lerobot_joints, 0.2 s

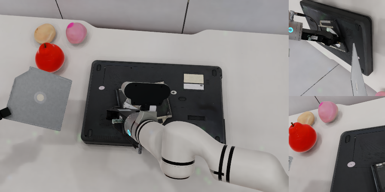R joints 58 120 -150 -66 13 40 96, 392 109 52, 50 42 -76, 21 -91 -37, 0. L joints -40 -70 68 -61 80 105 -249, 316 329 191, 65 -66 -38, 18 62 -77, 2. Camera 109 16 782, 41 3 -91, 7 -100 0
{"right_j1.pos": 57.9, "right_j2.pos": 119.8, "right_j3.pos": -149.7, "right_j4.pos": -66.4, "right_j5.pos": 12.5, "right_j6.pos": 40.0, "right_j7.pos": 95.7, "right_grip.pos": 0, "left_j1.pos": -39.7, "left_j2.pos": -69.8, "left_j3.pos": 67.7, "left_j4.pos": -60.7, "left_j5.pos": 79.9, "left_j6.pos": 104.8, "left_j7.pos": -248.6, "left_grip.pos": 2}

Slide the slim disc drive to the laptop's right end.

{"right_j1.pos": 56.0, "right_j2.pos": 115.4, "right_j3.pos": -151.4, "right_j4.pos": -70.1, "right_j5.pos": 10.9, "right_j6.pos": 40.6, "right_j7.pos": 100.9, "right_grip.pos": 0, "left_j1.pos": -44.3, "left_j2.pos": -70.7, "left_j3.pos": 67.7, "left_j4.pos": -68.0, "left_j5.pos": 79.6, "left_j6.pos": 102.5, "left_j7.pos": -250.4, "left_grip.pos": 0}
